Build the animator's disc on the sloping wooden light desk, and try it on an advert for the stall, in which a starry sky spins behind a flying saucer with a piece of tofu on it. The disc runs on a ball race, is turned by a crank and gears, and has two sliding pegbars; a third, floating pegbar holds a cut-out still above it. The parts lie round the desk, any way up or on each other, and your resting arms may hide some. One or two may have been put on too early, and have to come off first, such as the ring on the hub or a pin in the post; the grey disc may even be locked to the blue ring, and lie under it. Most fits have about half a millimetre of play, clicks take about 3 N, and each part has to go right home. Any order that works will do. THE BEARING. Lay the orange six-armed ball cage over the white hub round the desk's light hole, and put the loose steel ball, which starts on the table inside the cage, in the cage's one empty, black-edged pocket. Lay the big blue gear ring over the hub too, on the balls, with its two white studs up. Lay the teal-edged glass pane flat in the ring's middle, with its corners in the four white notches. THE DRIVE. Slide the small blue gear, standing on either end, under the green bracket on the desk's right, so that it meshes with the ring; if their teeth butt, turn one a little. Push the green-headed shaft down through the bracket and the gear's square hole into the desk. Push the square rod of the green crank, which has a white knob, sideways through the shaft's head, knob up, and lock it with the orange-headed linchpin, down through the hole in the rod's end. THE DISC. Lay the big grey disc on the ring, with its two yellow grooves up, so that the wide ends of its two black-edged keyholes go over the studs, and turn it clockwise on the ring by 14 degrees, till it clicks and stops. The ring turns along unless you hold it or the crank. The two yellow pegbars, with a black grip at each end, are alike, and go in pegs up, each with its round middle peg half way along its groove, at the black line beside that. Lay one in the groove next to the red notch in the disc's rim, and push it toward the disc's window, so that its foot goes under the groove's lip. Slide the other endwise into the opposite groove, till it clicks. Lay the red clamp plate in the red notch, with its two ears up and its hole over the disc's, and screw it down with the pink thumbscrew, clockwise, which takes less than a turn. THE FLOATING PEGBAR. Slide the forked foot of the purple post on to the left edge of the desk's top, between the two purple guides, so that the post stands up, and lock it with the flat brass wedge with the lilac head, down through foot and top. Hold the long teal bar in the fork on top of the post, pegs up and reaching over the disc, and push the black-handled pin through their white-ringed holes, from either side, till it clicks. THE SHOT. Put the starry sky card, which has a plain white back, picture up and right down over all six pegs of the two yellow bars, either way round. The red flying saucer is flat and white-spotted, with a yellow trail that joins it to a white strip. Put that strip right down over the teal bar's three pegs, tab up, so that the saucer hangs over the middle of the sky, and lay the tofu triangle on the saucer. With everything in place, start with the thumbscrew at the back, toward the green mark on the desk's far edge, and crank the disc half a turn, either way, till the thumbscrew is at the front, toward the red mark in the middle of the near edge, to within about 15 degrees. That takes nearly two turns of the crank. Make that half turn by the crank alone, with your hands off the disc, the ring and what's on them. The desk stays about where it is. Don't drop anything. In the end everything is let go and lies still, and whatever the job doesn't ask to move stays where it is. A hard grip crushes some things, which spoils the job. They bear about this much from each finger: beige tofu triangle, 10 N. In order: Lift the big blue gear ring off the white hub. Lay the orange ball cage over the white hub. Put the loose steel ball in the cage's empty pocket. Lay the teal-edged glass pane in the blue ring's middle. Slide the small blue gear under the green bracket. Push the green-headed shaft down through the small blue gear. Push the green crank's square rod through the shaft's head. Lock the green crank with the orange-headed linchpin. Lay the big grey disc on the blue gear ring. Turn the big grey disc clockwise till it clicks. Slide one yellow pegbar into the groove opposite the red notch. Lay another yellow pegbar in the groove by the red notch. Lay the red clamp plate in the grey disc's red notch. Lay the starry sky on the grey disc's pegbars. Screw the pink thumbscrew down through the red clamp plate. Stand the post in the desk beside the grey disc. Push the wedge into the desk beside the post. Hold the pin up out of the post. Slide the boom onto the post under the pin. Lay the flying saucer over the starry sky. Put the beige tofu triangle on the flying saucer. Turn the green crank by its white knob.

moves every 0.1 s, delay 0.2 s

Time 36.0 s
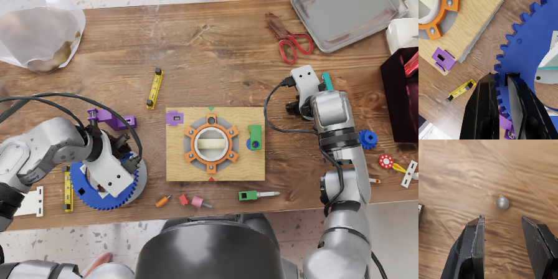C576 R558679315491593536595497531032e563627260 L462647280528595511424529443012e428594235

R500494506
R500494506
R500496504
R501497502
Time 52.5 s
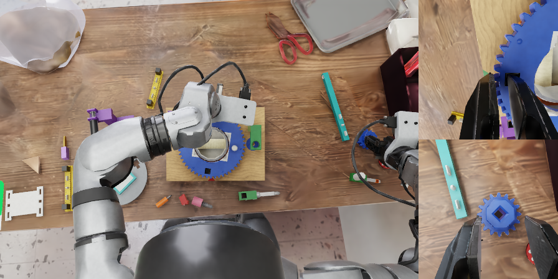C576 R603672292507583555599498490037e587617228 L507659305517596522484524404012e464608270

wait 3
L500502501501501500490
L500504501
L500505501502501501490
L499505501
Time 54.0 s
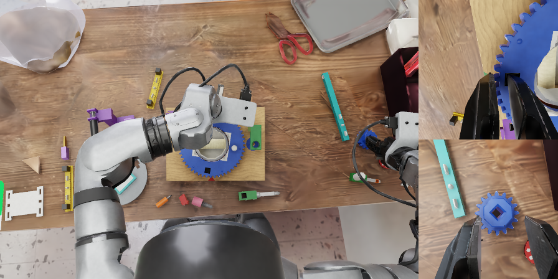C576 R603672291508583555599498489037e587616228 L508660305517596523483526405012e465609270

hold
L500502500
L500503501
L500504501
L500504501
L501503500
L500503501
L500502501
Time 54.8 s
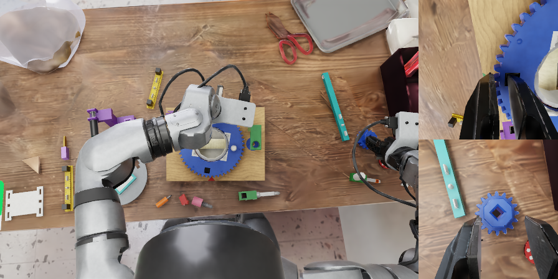C576 R603672292508583555599498489037e587616228 L508661305517596523483526405012e465610270

hold
hold
hold
hold
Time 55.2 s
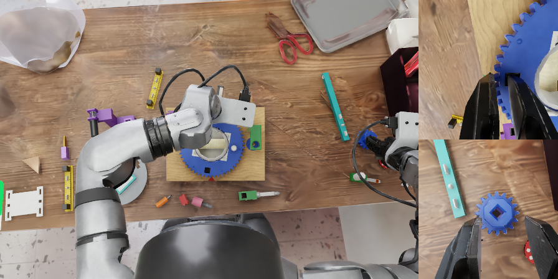C576 R603672292508583555599498489037e587616228 L508662305517596523483526405012e465610270

hold
hold
L500500500500500500514
L500500500500500500506
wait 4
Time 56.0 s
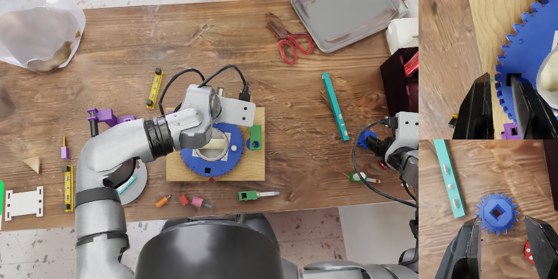C576 R603672292508583555599498489037e587616228 L508662306517596523483526405018e465609270

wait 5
L500488497
L500476494
L486478492500504499500
L472487492500508499500
L465493492501511499500
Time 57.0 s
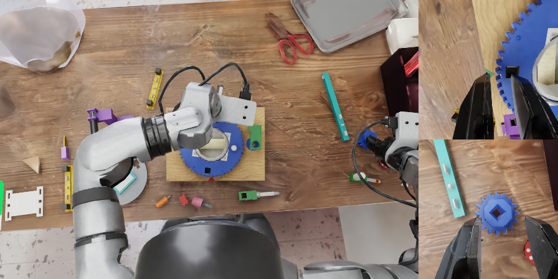C576 R603672292508583555599498489037e587616228 L506656305517596523482526405018e461607269

L468497489500514499500
L467501488499514501500
L466502489499514501500
L480502493500511501500
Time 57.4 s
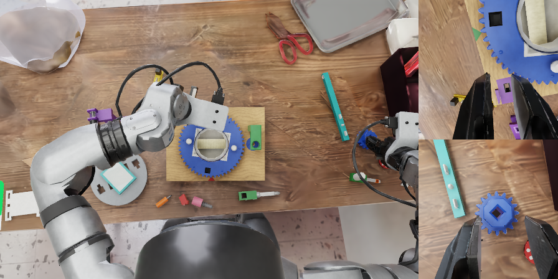C576 R603672292508583555599498489037e587616228 L491655302519596521472526408018e448604264

L479503491499510501540
L474504487498510502540
L464506484497511503540
L479504489498509502524e487503486
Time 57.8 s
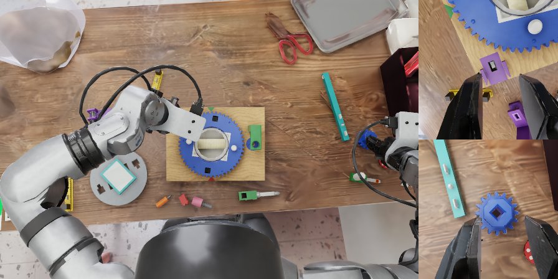C576 R603672292508583555599498489037e587616228 L481656299520596518461524411051e440603258

L480505487497509502511e488504486
L475503486496509502500
L467503483496510502500
L479503488497507501500
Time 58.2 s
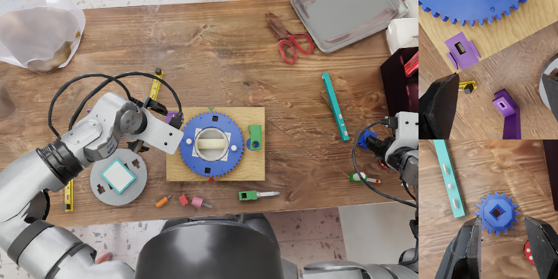C576 R603672292508583555599498489037e587616228 L471658293519598511451519415075e435603252

L480505484496507501500
L475507479494508502500
L467508474493508502500
L480506483495506501500
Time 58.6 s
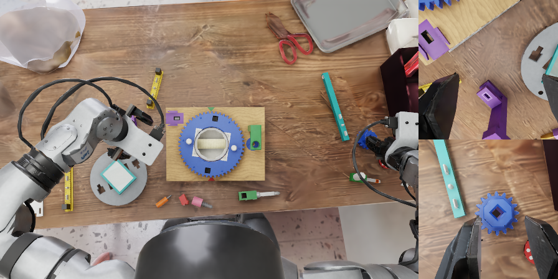C576 R603672292508583555599498489037e587616228 L462659287517598504443514419075e431602246

L481508481494506501500
L478511478493507501500
L474512474492507502500
L483508483494504501500
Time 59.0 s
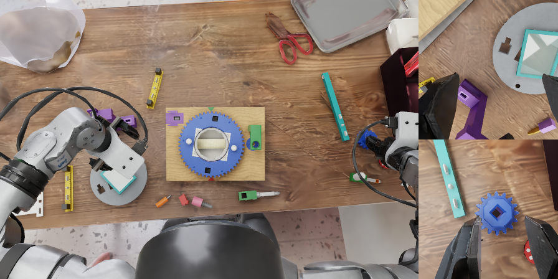C576 R603672292508583555599498489037e587616228 L455662280516599496436508424075e429601242

L489511487496503500500
L490514489496502500500
L491516489496502500500
L492514491496501500500
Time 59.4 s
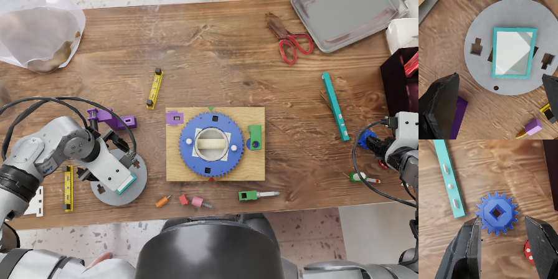C576 R603672292508583555599498489037e587616228 L450665275514599490431503428075e428601240

L494510492
L496509494
L498509495
L498509496
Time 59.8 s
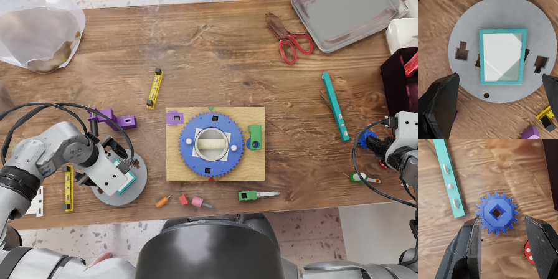C576 R603672292508583555599498489037e587616228 L448669274514598488430501429075e428603241

L499508497
L499508497
L499508497
L499508497
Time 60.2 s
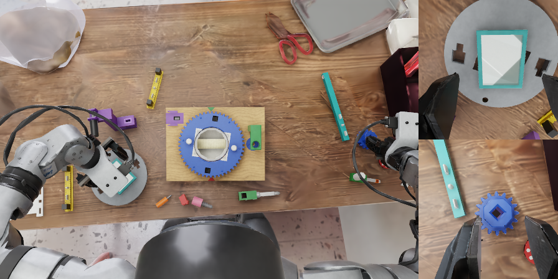C576 R603672292508583555599498489037e587616228 L448671273514598488430501429075e429604241

L498506497e499507498
L498504497e499506497
hold
L500498502
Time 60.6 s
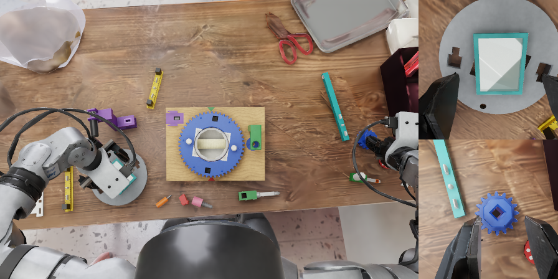C576 R603672292508583555599498489037e587616228 L448674272514598486430500429075e429605241

hold
hold
L499501498
hold
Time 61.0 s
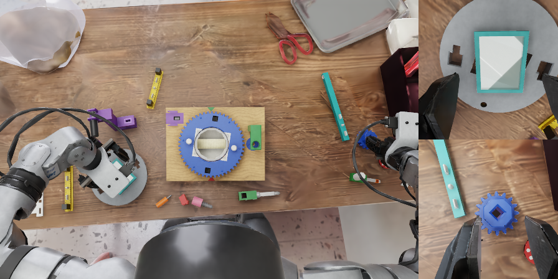C576 R603672292508583555599498489037e587616228 L448673273514598487430500429075e429605241

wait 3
L500505499
L500510498
L500511499
L500510499
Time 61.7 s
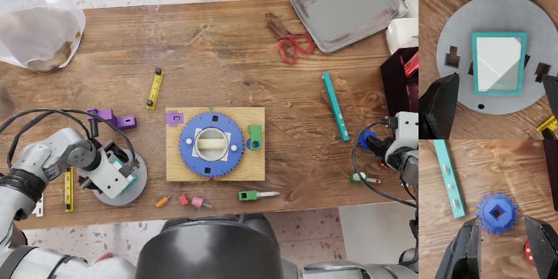C576 R603672292508583555599498489037e587616228 L448674272515598487431501428075e429606241

L500509499
L500509499
L500508499
L500506499
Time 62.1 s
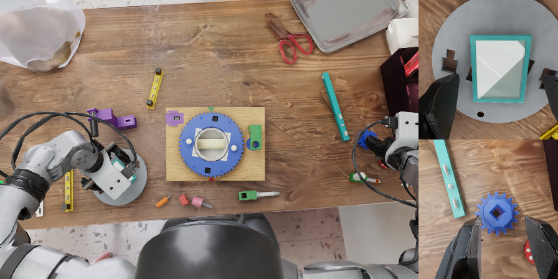C576 R603672292508583555599498489037e587616228 L448677272515598487431501428075e429607241

L500506499
L500507499
L500507499
L500505499
